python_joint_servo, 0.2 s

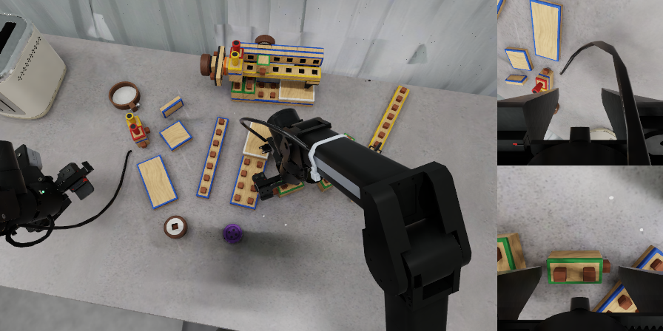R joints 26 132 89 -45 2 -1, 379 -77 36, 1 0 -100, -43 90 0, 91. L joints 22 74 46 -37 10 -22, 281 333 179, 41 -1 -91, -60 75 -28, 50. Camera 134 1 757, 37 3 -93, 8 -100 0
right.servo_j([0.449, 2.311, 1.554, -0.781, 0.032, -0.011])
right.gripper.move(0.091)
left.servo_j([0.379, 1.290, 0.803, -0.645, 0.181, -0.377])
left.gripper.move(0.050)

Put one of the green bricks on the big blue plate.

right.servo_j([0.448, 2.344, 1.553, -0.752, 0.032, -0.016])
right.gripper.move(0.088)
left.gripper.move(0.051)
